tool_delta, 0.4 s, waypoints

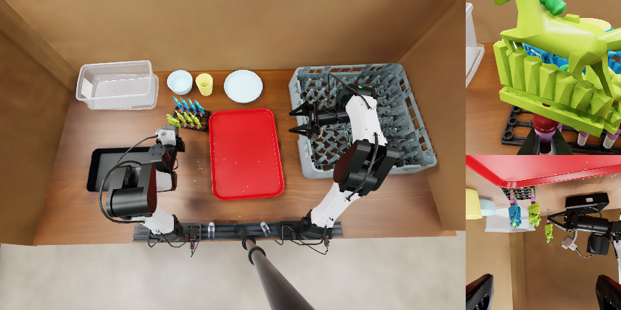R 216 692 349, -89 46 6, -11 -9 -99, 67. L -233 796 368, 7 22 97, 100 1 -7, 9. Camera 895, 0 95 31, 100 0 0

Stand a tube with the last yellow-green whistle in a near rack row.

R500500500500500500501 L484467531516499495495
